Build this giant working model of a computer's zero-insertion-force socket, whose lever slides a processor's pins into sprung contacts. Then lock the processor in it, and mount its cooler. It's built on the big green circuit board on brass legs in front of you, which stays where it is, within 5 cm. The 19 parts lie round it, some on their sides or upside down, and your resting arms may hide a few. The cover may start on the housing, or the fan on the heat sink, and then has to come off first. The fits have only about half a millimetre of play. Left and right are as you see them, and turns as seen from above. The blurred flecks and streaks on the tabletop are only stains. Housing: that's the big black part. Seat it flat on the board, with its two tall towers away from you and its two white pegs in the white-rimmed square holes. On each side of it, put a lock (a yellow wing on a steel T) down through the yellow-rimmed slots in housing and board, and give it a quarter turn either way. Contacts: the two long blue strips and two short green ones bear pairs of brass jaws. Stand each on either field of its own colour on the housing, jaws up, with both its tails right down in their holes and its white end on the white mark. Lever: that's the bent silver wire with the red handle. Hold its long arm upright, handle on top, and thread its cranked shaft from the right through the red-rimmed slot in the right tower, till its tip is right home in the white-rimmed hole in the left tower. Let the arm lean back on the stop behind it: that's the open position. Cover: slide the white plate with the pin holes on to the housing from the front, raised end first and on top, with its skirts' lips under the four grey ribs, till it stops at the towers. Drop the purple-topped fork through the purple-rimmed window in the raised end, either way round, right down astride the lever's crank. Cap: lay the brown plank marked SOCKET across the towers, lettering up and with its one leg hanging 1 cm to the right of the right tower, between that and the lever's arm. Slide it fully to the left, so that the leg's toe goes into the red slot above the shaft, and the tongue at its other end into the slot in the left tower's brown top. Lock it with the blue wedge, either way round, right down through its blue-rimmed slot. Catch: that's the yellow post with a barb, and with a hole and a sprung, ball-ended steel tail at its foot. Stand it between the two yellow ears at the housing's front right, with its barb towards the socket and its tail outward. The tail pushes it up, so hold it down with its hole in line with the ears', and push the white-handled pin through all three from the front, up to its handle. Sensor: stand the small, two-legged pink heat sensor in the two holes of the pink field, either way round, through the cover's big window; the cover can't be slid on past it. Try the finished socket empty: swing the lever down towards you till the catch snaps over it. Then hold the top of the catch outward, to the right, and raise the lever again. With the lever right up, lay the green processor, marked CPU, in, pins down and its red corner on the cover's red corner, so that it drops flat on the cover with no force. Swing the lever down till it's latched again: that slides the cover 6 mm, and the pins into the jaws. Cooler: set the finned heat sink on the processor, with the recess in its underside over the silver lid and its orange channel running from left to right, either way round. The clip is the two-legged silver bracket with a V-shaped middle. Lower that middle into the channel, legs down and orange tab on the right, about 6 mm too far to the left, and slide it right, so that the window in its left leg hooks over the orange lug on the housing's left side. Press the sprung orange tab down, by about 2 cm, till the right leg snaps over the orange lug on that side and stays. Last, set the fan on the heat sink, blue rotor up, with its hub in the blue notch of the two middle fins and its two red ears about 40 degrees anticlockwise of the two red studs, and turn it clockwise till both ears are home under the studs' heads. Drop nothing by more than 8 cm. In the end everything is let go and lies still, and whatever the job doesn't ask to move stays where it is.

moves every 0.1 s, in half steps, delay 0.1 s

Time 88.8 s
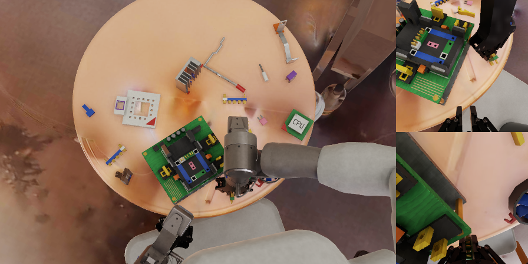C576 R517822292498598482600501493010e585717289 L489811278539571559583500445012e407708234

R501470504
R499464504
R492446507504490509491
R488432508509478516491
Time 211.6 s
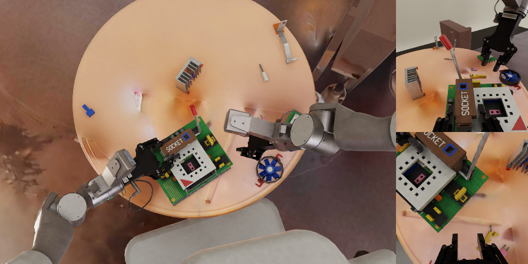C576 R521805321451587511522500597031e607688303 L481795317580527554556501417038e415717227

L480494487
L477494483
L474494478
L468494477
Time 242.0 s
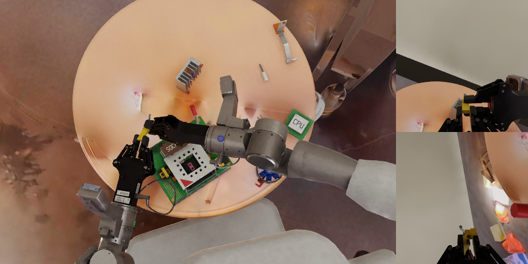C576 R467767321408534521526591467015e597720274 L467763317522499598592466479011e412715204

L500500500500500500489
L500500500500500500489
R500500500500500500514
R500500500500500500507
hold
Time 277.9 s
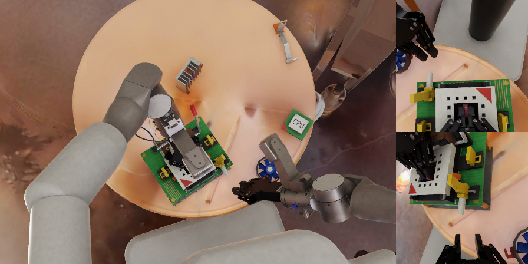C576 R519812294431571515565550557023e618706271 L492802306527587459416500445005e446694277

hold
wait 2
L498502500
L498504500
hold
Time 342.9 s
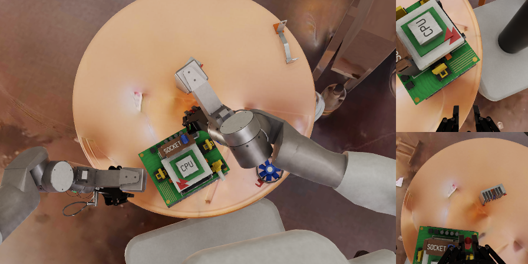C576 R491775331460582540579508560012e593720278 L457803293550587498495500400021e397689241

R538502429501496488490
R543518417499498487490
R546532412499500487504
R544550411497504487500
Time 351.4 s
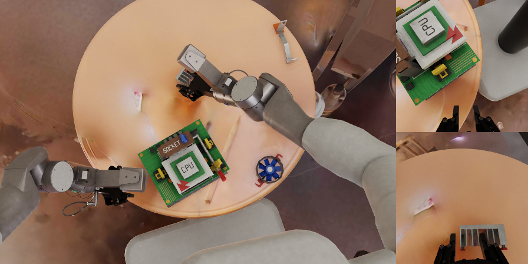C576 R485811363441571539556501583038e573718291 L457803293550587498495500400021e397689241

hold
hold
hold
R500500500502498498477
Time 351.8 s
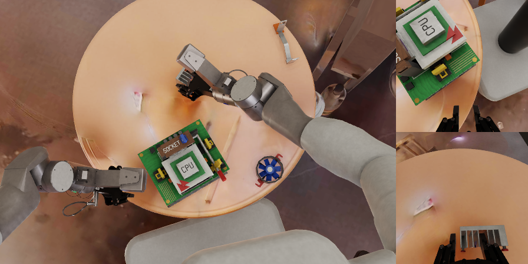C576 R485811363441571539556501583038e572718291 L457803293550587498495500400021e397689241

R502500502502500498477
R502500502500500500485
R502500502500500500486
R502500502500500500486
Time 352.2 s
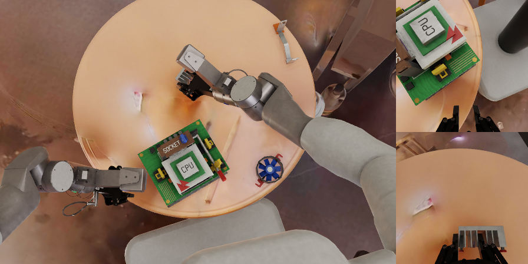C576 R485811363441571539555500583030e572718291 L457803293550587498495500400021e397689241

R500500500500500500486
hold
R500494500 L500490510511488498511
R500488500 L499478522524476495511
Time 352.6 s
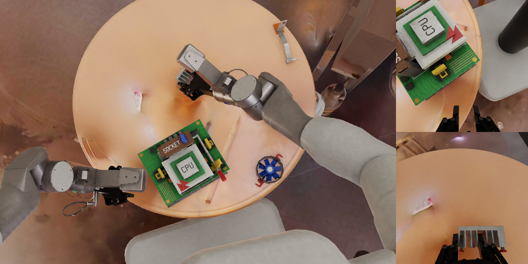C576 R485811363441571539555500583030e572718291 L457803294550587500496502400023e396689239

R500480500 L498464526536464494508
R502478500 L499458533543456491500
R502470500 L504454529545454490500
R502464502 L502456529545452490500
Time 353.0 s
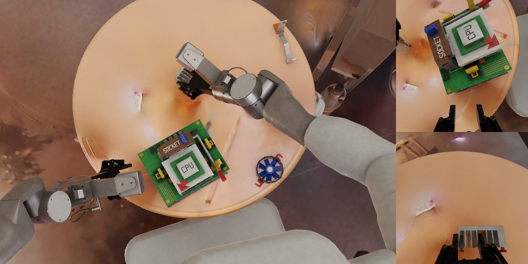C576 R485808363441571539555500584030e575717291 L457795303549578538524530408032e392688228

R484456490 L502456527544454487500
R466450476 L503460525543454489500
R442432457500502502490 L502460529543454489500
R430420446 L510460529544454487500
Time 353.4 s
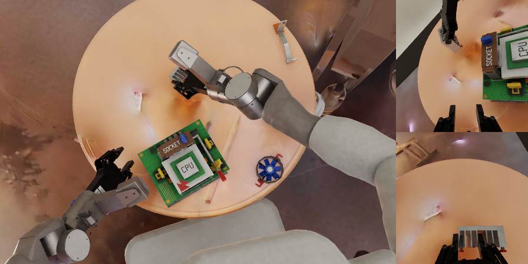C576 R481799360442572539556499583030e578717291 L455785311532555577555555438032e393693220

R421412442494506507490 L507460532545454490500e554582489
R421412440486512509490 L508462530545454490500e569590495
R428420445470524516490 L502468529541456489500
R435426453456534521490e436534447 L504472528537462490500
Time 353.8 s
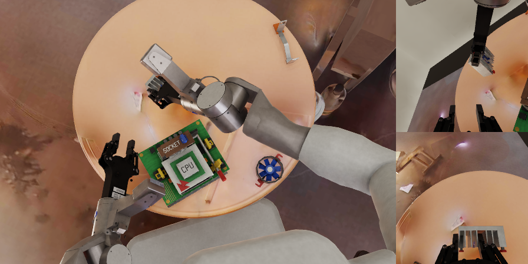C576 R468783349444573538562507578030e575720287 L455775319505522597574565482032e404708219

R447438462451536520490e425532440 L502480521528472494500
R447444462450538522490 L503486515519480496500
R452448465450538522490 L498494508509490498500e533526483
R453448463448538521490e426506457 Le518516473
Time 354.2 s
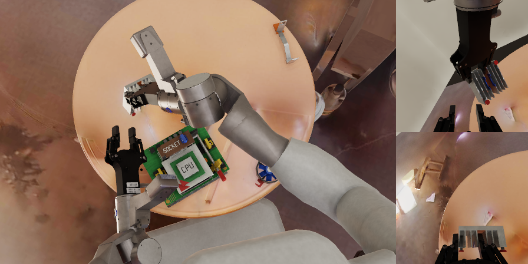C576 R458772341443578527577538551030e560725277 L456770323488504599578563507032e415718221

R456450468453534520490e437498470 L493506496
R460454475459530518490 L497504497
R471466481470524514490
R479478483477516509490e486496497
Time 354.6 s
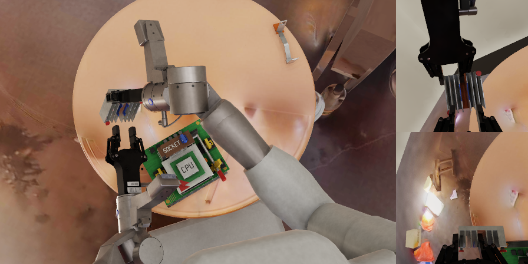C576 R450763335439577517579559518030e548725270 L456770323487503599578562508032e417720218

R490490492489508506490e504498509 Le508506483
R500496502 Le508506483
L496502499
hold
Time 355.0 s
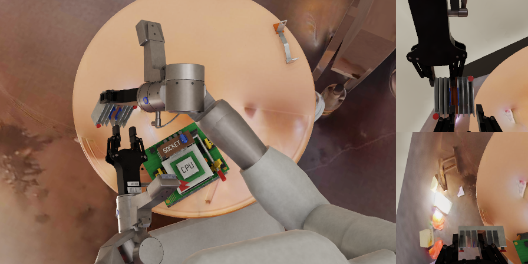C576 R448761334437576514578563509030e546725270 L456770323487503599578562508032e418721216

hold
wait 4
L499502506
L499502512498498500500
L498500510
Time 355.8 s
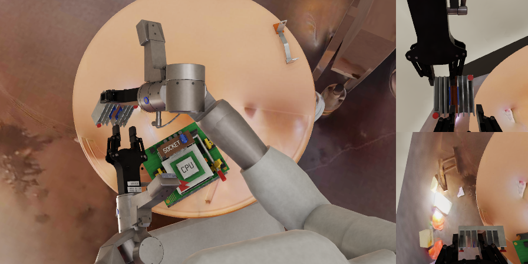C576 R448761334437576515578562509030e546725270 L455771323487504599578562508032e418721216

L498498510
L497500514e510506492
L497500512e511506488
L494502507
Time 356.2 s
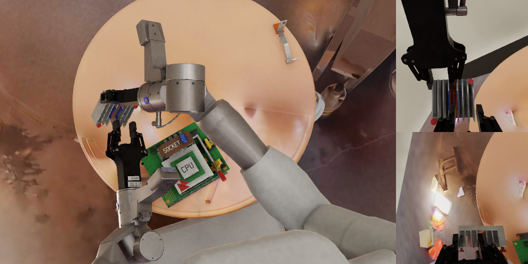C576 R448761334437576515578563509030e546725270 L455770326486504599578562508032e419721216

L498504510
L498500510
L497498512
L497500514
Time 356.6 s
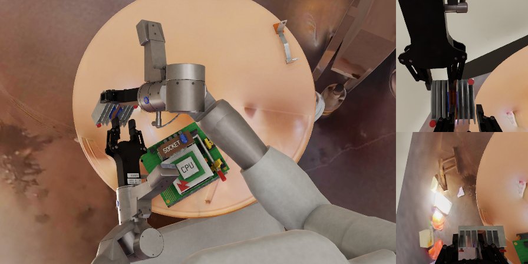C576 R448761334437576515578563509030e546725270 L455771327486505599578562508032e421722216

L498500510
L498498510e507504495
L497498512e507504495
L496500507
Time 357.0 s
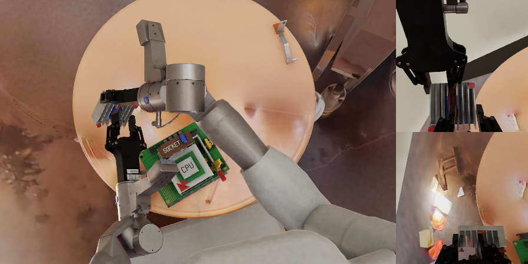C576 R448761334437576515578563509030e546725270 L455771330486504599578562508032e421722216

L499502506
hold
hold
hold
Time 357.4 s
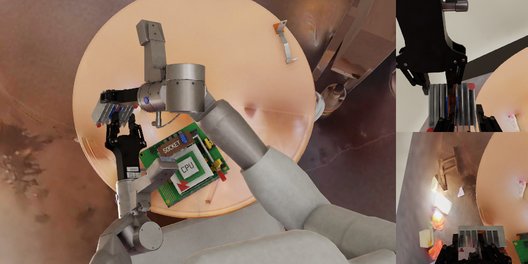C576 R448761334437576515578563509030e546725270 L455771330486505599578562508032e422723217

hold
L500500502500500500482
L500500502500500500482
L500500500500500500487
L498500500500500500487
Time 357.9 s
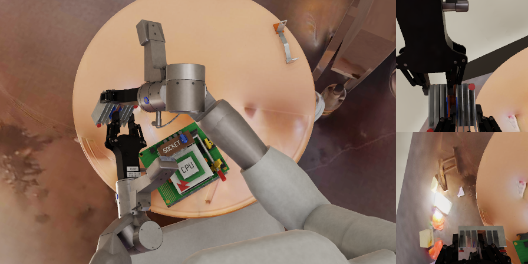C576 R448761334437576515578563509030e546725270 L455771331486504599578562508029e422723217

L498500500500500500487
hold
R500500500500500500514 L500500500
L500500500
L500498500
R502502500500500498493
